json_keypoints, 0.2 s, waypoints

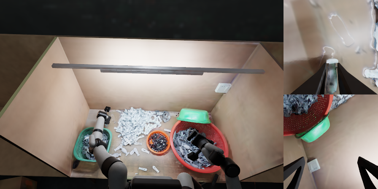R 277 -264 418, 77 1 -64, 33 85 41, 89. L 572 354 43, 31 -9 -94, -25 -97 1, 19. Camera -91 66 1234, 63 -1 -77, 1 -100 2
{"right": {"points": [185.4, -264.8, 495.1, 259.3, -310.0, 395.8, 295.3, -217.2, 440.1]}, "left": {"points": [533.8, 364.8, 156.5, 566.8, 335.1, 43.3, 576.5, 372.4, 42.9]}}

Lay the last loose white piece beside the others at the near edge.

{"left": {"points": [534.6, 367.4, 160.9, 570.2, 349.5, 47.3, 575.1, 368.9, 47.5]}}
